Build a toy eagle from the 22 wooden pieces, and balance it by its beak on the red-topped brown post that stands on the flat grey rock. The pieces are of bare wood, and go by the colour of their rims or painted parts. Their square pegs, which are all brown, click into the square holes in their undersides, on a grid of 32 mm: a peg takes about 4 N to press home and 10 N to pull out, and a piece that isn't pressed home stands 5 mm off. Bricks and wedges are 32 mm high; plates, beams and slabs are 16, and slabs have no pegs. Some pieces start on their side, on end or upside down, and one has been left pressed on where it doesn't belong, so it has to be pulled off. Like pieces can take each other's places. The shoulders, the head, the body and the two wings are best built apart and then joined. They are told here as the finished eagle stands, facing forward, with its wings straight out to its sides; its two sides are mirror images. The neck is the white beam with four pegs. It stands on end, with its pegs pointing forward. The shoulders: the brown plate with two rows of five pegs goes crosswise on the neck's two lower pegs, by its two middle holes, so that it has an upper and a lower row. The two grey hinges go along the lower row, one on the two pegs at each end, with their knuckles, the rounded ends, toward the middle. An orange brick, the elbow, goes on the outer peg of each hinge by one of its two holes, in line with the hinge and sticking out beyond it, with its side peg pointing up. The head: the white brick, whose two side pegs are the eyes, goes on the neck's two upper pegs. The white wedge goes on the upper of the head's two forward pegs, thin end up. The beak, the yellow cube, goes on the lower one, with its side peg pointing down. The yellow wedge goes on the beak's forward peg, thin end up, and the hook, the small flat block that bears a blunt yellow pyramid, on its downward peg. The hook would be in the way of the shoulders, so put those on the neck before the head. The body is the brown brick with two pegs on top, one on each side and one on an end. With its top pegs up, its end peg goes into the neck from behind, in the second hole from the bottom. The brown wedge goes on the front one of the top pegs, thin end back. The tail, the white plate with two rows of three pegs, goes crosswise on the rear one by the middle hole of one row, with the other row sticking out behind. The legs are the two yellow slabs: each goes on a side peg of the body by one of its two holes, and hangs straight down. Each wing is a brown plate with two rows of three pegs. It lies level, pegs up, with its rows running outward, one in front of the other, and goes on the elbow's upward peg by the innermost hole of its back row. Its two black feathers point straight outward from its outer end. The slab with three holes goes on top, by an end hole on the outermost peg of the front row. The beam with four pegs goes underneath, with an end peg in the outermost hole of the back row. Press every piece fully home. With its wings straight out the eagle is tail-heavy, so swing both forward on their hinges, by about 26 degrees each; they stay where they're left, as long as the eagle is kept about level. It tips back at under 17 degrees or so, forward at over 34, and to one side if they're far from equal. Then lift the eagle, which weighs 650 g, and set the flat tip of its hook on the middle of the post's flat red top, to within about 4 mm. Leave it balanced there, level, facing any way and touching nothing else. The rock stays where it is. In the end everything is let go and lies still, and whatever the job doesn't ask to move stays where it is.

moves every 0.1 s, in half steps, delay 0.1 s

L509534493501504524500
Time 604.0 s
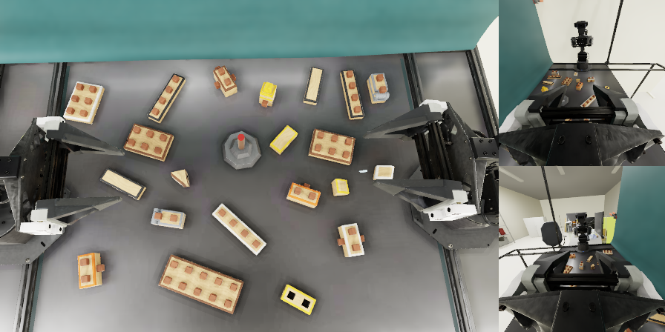C573 R541597283401488497496507600061 L457606279599510507507498400061

L518566486499506548500
L533576480500510563490
L546568476501512567490
L546564476501512567494
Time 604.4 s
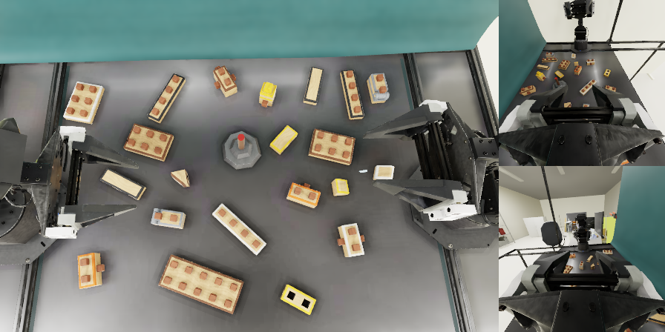C573 R541597283401488497496507600061 L460619277592539504504500400054

L541564477501512567500
L525568477502514573500
L513570478504514577500
L497566479503514579500
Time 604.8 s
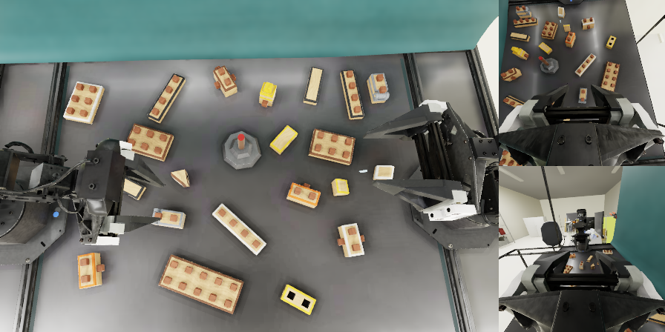C573 R541597283401488497496507600061 L465635274564577499498500400051

L489562478506514577500
L482550481506512575500
L478542483506512574500
L485540494503508551500
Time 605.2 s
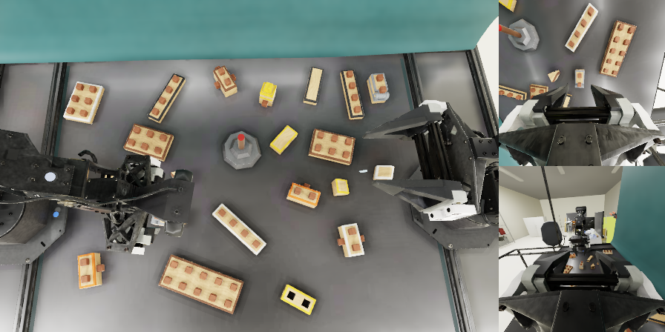C573 R541597283401488497496507600061 L462649272518598499491501400051

L494540503502506529500
L501536508501504510500
L507526509
L507522511
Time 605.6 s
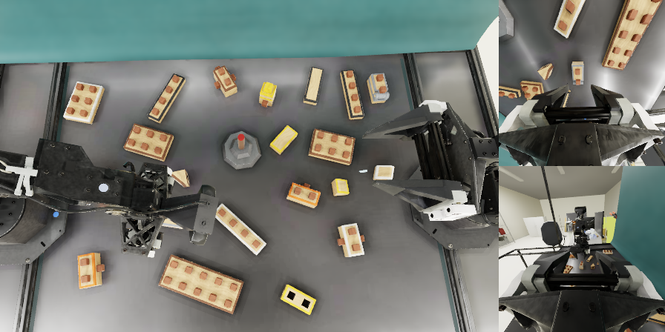C573 R541597283401488497496507600061 L460658272498600500488500401051

L502518512
L499512510
L499506508
L499500504
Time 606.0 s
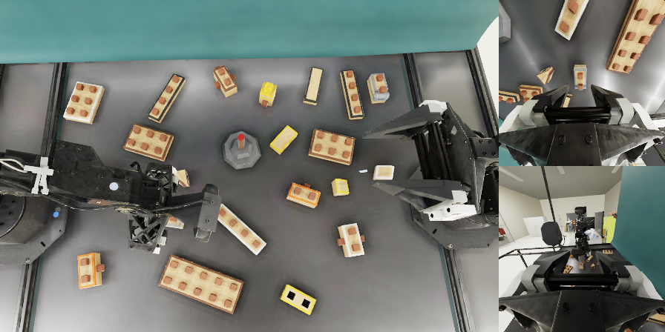C573 R541597283401488497496507600061 L461662274498600500488500401051

L499494504
L500492502
L498492502
L500492502
L498492502
L498492502
L498492502
L498492502
L500492502
L497492504
L500490502
L500492502
L500490502
L500490502
L500492502
L500490502
L500490502
L498492502
L500490502
L499490504
L498490502
L498492502
L500490502
L498492500
L499502494
L500512488
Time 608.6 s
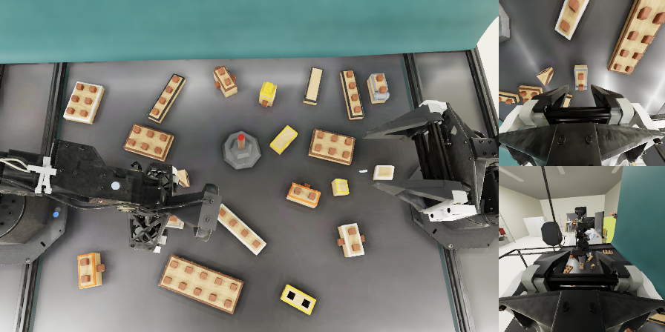C573 R541597283401488497496507600061 L460663274498600500488500401051

L498518488
L498518488
L499516494
L498522500
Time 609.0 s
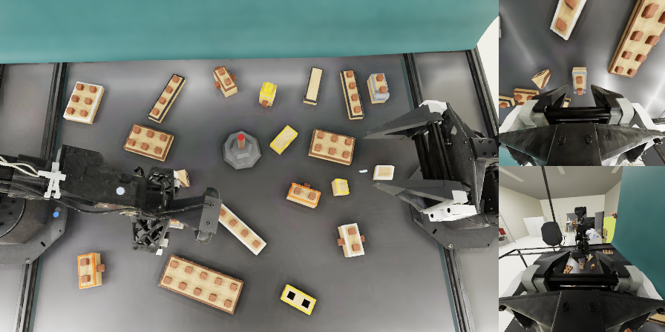C573 R541597283401488497496507600061 L460668273498600500488500401051

L500518502
L499512506
L499506506
L499502506
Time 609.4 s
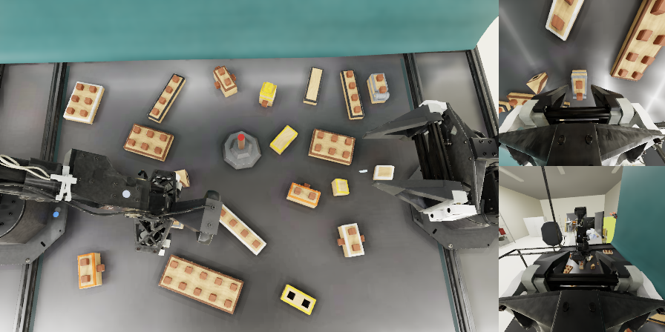C573 R541597283401488497496507600061 L460671273498600500488500401051

L499496506
L498494502
L498494502500502500460
L498494502500502500460
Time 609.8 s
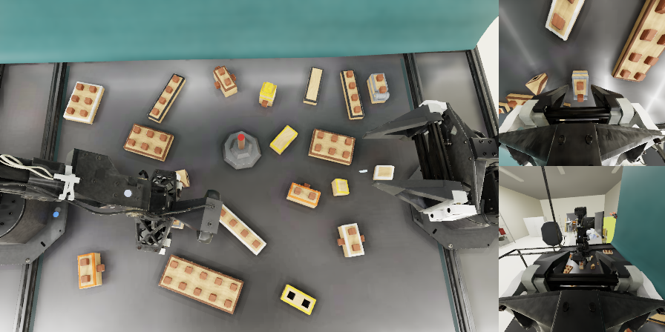C573 R541597283401488497496507600061 L460672273498600500488500401037

L500490502500502498463
L500490502500502498470
L498490502500502498470
L500490500498502498470
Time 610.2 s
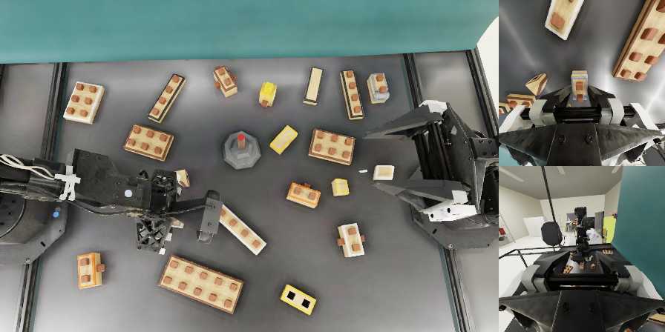C573 R541597283401488497496507600061 L460672274498600500488500401031

L500492500
L500490502
L500490502
L500490502
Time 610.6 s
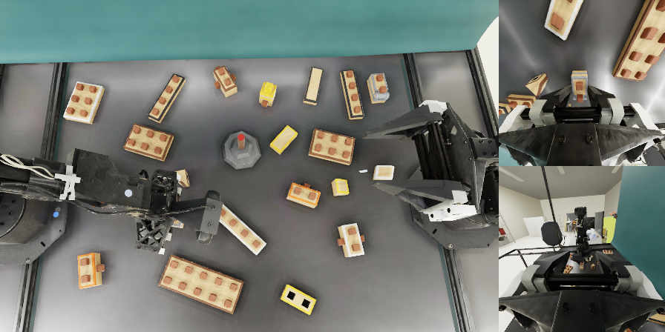C573 R541597283401488497496507600061 L460672274498600500487500401031

L500490502
L500490502
L498492502
L500490502
L500490500
L500492502
L502490502
L500492500
L500490502
L500490500
L498492502
L500490500
L500490502
L500490502
L500490502
L500492502
L498492502
L498492502
L500490502
L500492502
L500492500
L507464495501502496490
L516438486503504496490
L549412454507508491490
L582398420510514483490
L588402389511520481490
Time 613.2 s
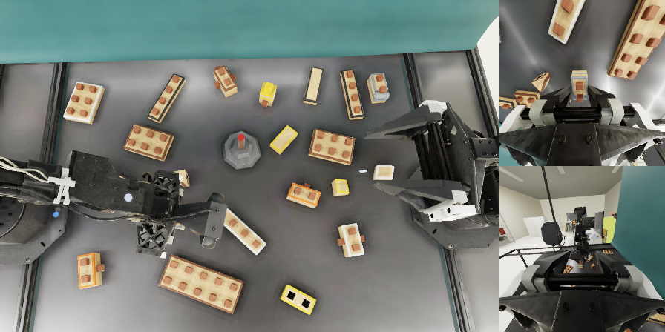C573 R541597283401488497496507600061 L464665270498600503486503401031

L585410376509520479490
L573420367509520479490
L567420364507518477490
L553432366505516478490
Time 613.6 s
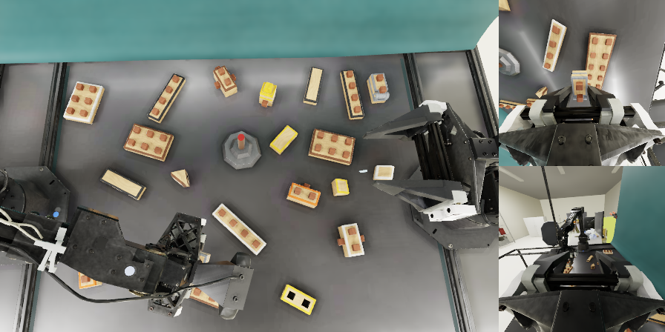C573 R541597283401488497496507600061 L477654250508599509476511404031

L542440372505514478490
L534476414502508484490
L529510451498506488490
L526522485497502492490
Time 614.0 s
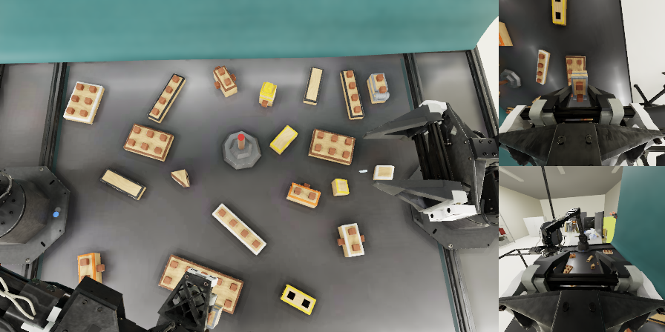C573 R541597283401488497496507600061 L483651231515598512470516406031

L522518503497500492490
L515510512499498494490
L509506511
L507498509
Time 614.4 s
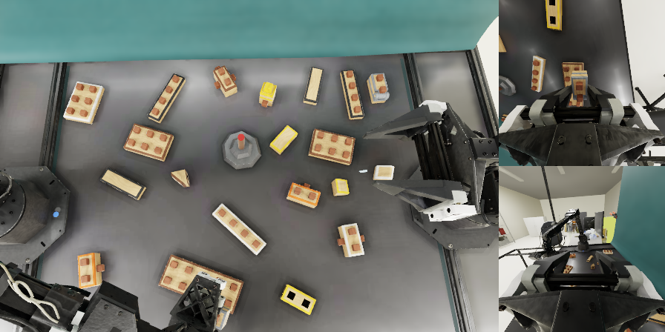C573 R541597283401488497496507600061 L486659230517598512470517406031

L505494507
L503488506
L503484505
L504480503
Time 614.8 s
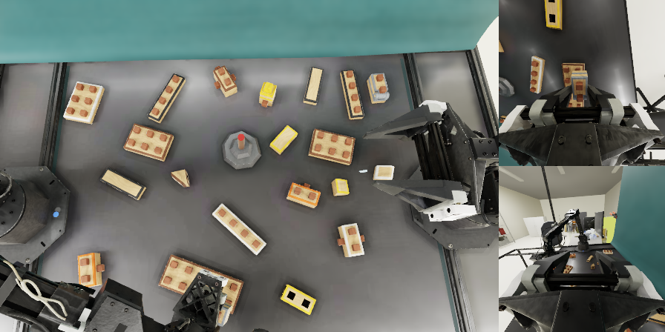C573 R541597283401488497496507600061 L486660231517598512470517406031

L504480503
L502480502
L504478503
L504478503497500494490
L504478503
L504478503
L503474505
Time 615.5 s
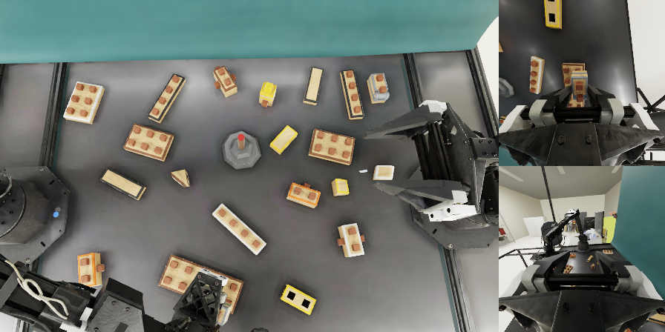C573 R541597283401488497496507600061 L486661231517598512470517406031

L504474501
L504474501
L504474501
L504476503
L504474501
L504474501
L504474501
L502478500
L504478501
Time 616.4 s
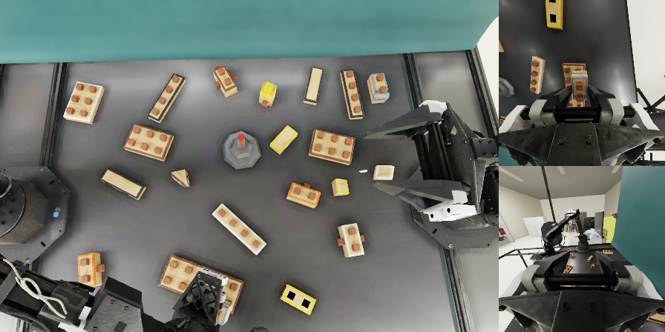C573 R541597283401488497496507600061 L486660231518598511470517406031

L502480500
L502480500
L502486500
L500490500
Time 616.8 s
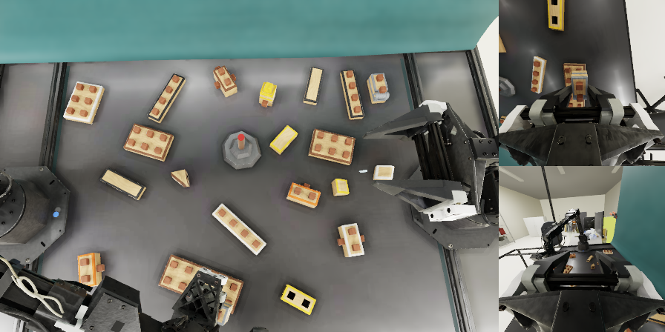C573 R541597283401488497496507600061 L487659231519598511470516406031

L500490500
L500490502
L502496500
L503502505500498500490
L504504503
L504510503
L505514505
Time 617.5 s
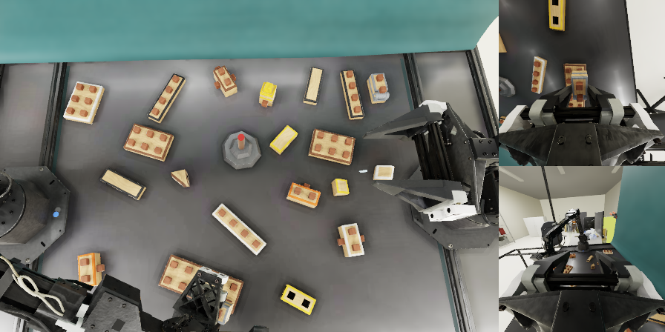C573 R541597283401488497496507600061 L487659232519598511470516406031

L503518505
L499520506
L499516504
L500516502
